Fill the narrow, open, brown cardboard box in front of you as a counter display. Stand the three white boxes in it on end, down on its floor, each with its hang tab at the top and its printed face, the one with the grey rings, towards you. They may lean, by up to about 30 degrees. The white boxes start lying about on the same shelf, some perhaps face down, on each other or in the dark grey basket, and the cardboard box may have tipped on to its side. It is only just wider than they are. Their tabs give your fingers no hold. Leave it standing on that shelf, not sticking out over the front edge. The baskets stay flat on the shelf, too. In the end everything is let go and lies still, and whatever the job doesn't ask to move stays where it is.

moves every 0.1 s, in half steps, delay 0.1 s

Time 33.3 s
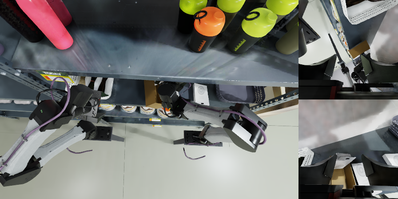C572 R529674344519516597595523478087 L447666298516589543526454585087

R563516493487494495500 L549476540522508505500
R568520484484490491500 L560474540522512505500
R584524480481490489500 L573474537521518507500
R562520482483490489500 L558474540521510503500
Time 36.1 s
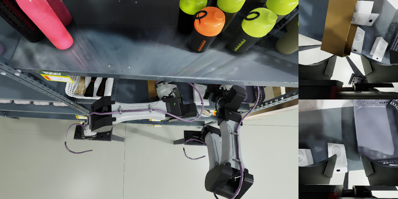C572 R589689326512555583599500486087 L524686308495572570594479528087

R498476504 L535516549529514530500
R498476504 L526514548529512527500
R500476504 L515506540525508521500
R500478504 L510504540523506520500
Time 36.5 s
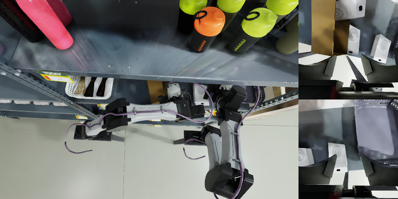C572 R589688326511555583599499487087 L531691312493567574597486521087

R499484502 L506504540523504517500
R499484502 L506506540521504516500
R499484502 L501508539518502517500
R499484502 L503508540519502515500
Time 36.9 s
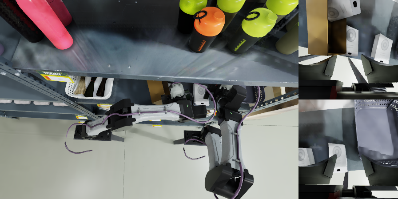C572 R589688326511555583599499487087 L533692313493564576598490518087

R499484502 L503508540519502515500
R499484502 L498508542519500515500
R499484502 L498506542518500512500
R499488502 L495502538517498511500
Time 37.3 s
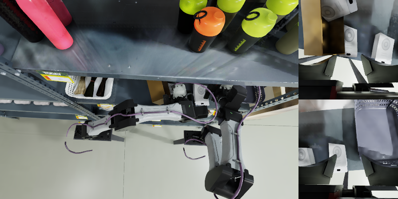C572 R589687326511554583599499487087 L534694314492563577598492516087

R499494502 L493498537518498510500
L494496536516498509500
L491496534516498509500
L491496534516498509500
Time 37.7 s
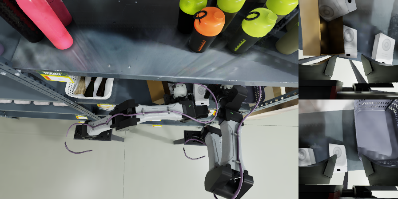C572 R589686326511554584599499487087 L535695314492562578598492516087

L491496534516498509500
L491496534516498509500
L491496534516498509500
L493496530514498508500
L495496522511498504500
L498494512508500502500
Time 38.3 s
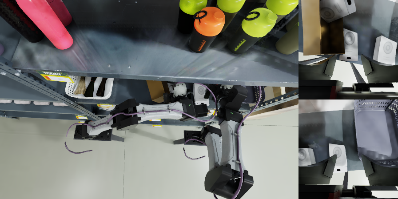C572 R589686326511554584599499487087 L534695318489559580598495517087

L499492506
L500494504
L501494503
L501494503
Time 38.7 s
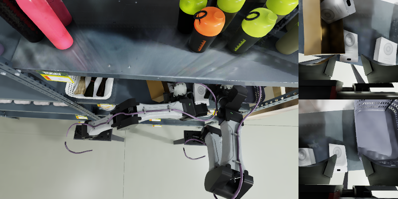C572 R589686326511554584599499487087 L533695318489558581599495516087

L501494503
L501494503
L501494503
L501494503
L501494503
L501496503
L502496501
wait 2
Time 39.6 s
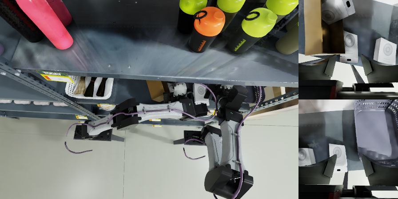C572 R589686326511554584599499487087 L533694319489557582599495516087

hold
R472492510507496513460 L503496481500504500500
R445484522515494526460 L505492466500508500500
R445484522514494528476 L504492463500508500500
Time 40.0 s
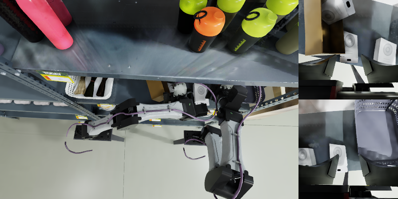C572 R586685327508553585599502489048 L533694319489556582599495516087

R434484525516492534500 L505492441496512498500
R427488526515492540500 L505488421493514496500
R429490525514490537500 L505482423492514493500
R429496523510490540500 L504470413490512485500
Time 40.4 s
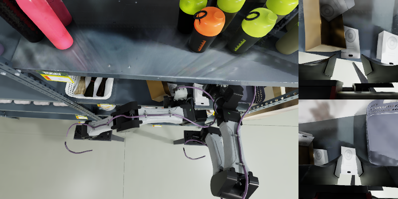C572 R575681331495546589598517497047 L533697311491556583600501510087

R428504520505490541500 L498464408488510480500
R425510516503488540500 L498466403486510476500
R424512513500488541500 L495472397483510477500
R425510512499488543500 L488480393480510478500
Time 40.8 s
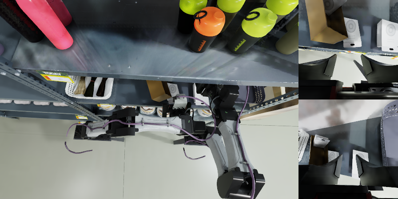C572 R565679333481540590594533505047 L531695300498556583600499503087

R426506510500488541500 L481486396478508481500
R425504507498488542500 L477488396477508480500
R426504503497488544500 L473488394477508480500
R430502503495488543500 L471488398476508482500
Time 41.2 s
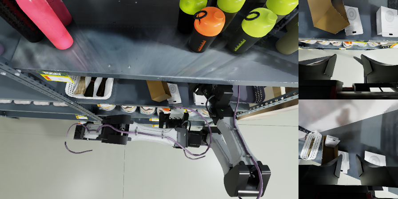C572 R554678335467536587586549512047 L527695287505559581600497496087

R428500499494488545500 L470488397477510483500
R423500495493486546500 L464490399476512485500
R436502492493488537500 L466490416477508488500
R432498491491486541500 L470490422477508488500
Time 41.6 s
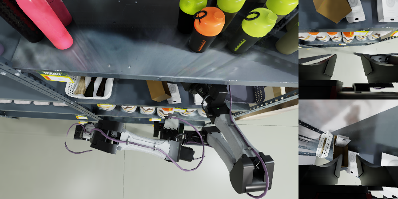C572 R543676335454531583574565517047 L521695275512562578599495488087

R427494488490486544500 L471490427479506489500
R440500488490488535500 L474492443481504489500
R445508484488488530500 L485492453481502489500
R450510484487490527500 L490492467482498490500
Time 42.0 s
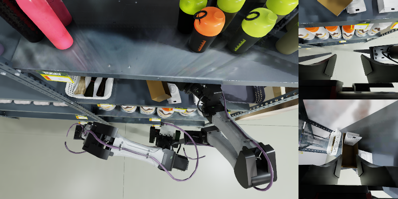C572 R533674334444525579562576520047 L518695268516563576599494484087

R447516480487488525500 L494490474481498492500
R459520482487490520500 L493490476483496493500
R469520486487494516500 L493490476483498493500
R473522487489494512500 L493490476483498493500
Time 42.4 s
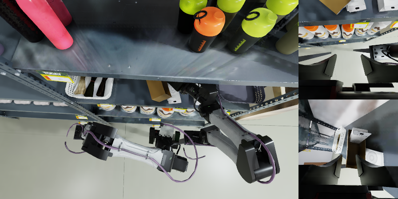C572 R526674333437523574554582520047 L518695268516563576599493485087

R474524486488494509500 L493490476483498493500
R478526490489496508500 L493490476483498493500
R481522489489496508500 L493488476483498493500
R481522492492496507500 L493488476483498493500
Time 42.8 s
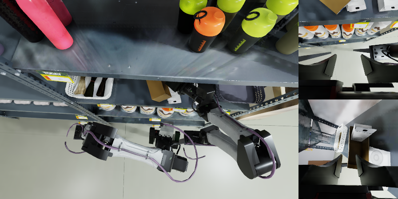C572 R522676331434524571551584518047 L518695268516564575599493485087

R481520492492496507500 L493488476485498494500
R483516493492498507500 L493488476485498494500
R488512493494498506500 L493488476484498491500
R494510494495500504500 L493488476485498494500
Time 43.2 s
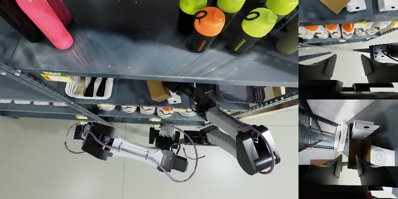C572 R520677331432525569549585518047 L518695268516564575599493485087

R496510495 L493488476485498494500
R496512495 L494488478485498494500
R497512496 L494488478485498494500
R497512496 L494488478485498494500
R497512496 L493488476485498494500
R497512496 L493488476485498494500
R497512496 L494490481486498492500
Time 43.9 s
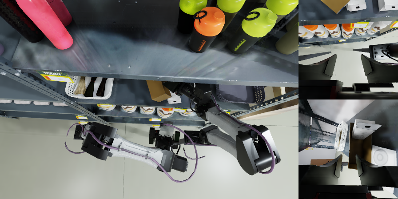C572 R520677331432525569549585518047 L518695268516565575599492485087

R497512496 L493490483487498495500
R499512497 L493492483489498496500
R501512498 L493494483489498496500
R504512497 L493494483489498496500
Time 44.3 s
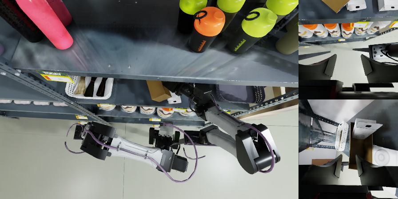C572 R520677331432524569548586517047 L518695267517565574599491485087

R504512497 L493494483489500496500
R504512497 L493494483490500497500
R504514497 L492492485490500497500
R504514497 L492492485490500497500
R504514497 L492492485490500497500
R504512497 L492494485490500497500
R504512497 L492492485490500497500
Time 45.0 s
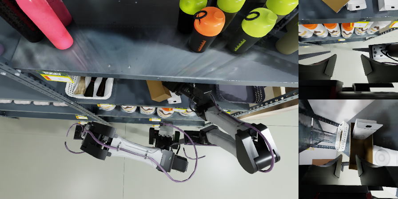C572 R519677331432524569548586517047 L518695267517566574599491486087

R504512497 L494494485491500495500
R504510497 L496498486492500498500
R504510497 L496500486492500498500
R504508497 L496500486492500498500
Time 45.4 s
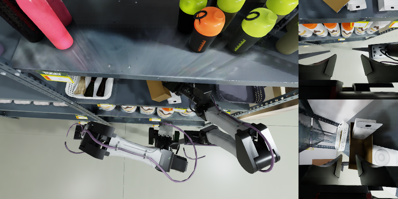C572 R520677331432524569548586517047 L518694267517566573599490486087

R504508497 L496498486493500496500
R485508510498498499500 L496498486495500497500
R466508520498492499500 L496498486495500497500
R456514531495490497500 L498498487493500496500
R452500542498492499500 L498498487495500497500
R456488544503494499500 L497498489495500497500
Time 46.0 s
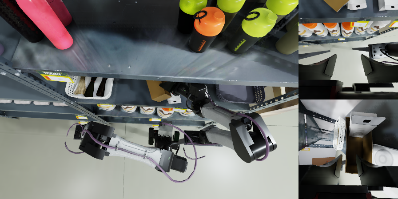C572 R514683333429531564549586513047 L518694267517566573599490486087

R460490540503494499500 L497498489495500497500
R468492533 L497498489495500497500
R474494531503498499500 L497498489495500497500
R483494523 L497498489495500497500
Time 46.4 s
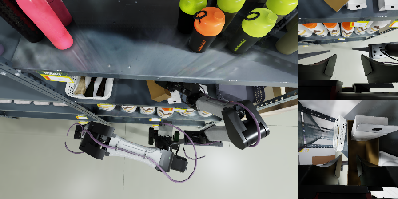C572 R509684337427532561549586514047 L518694267517566573599490486087

R489488519 L497498489495500497500
R499494515502502496460 L499498490495500497500
R503502515501504494460 L501500494
R503514511500508479471 L500502496
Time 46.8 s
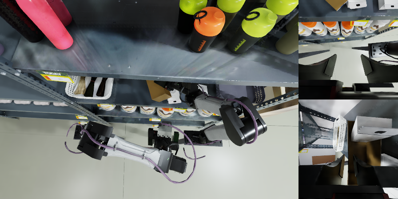C572 R508683338427532561549586514005 L517694266518567572598489486087

R502528505498512462495
R496524503500514454500
R500522500502516451500
R507522499502518451500
